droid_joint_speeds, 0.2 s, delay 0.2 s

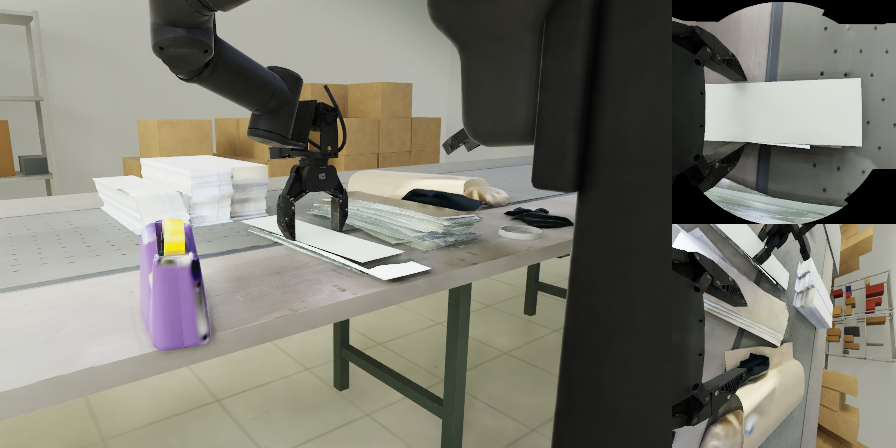R joints 26 -11 -30 -156 -3 70 42, 375 -320 165, 79 24 -57, 29 -96 0, 108. L joints -76 28 -102 -94 156 17 71, 391 51 1, -1 1 -100, 7 -100 -1, 108. Camera -399 581 254, 78 -58 -22, -59 -80 0

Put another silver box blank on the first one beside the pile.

[0.00, 0.00, 0.00, 0.00, 0.00, 0.00, 0.00, 0.00, -0.01, 0.01, -0.01, -0.02, 0.00, -0.01, 0.00, 0.00]
